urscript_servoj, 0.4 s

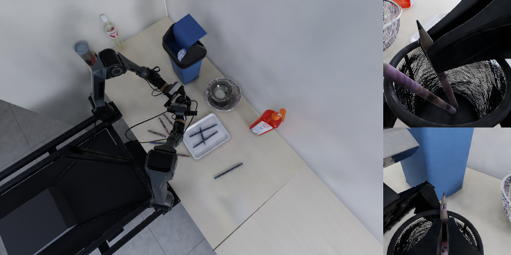R joints 50 118 -51 -2 -49 -1, 382 51 114, 70 67 -26, 69 -72 1, 7. L joints -5 122 -57 81 -60 -28, 373 64 67, 23 -88 -41, -97 -26 0, 86. Camera 191 -265 911, 16 21 -97, 79 -61 0
servoj([0.8792, 2.0516, -0.8870, -0.0394, -0.8517, -0.0125]) # right
rq_move(238) # right
servoj([-0.0847, 2.1379, -0.9873, 1.4157, -1.0398, -0.4973]) # left
rq_move(36) # left

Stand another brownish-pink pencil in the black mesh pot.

servoj([0.8804, 2.0516, -0.8953, -0.0384, -0.8458, -0.0126]) # right
rq_move(255) # right
rq_move(77) # left
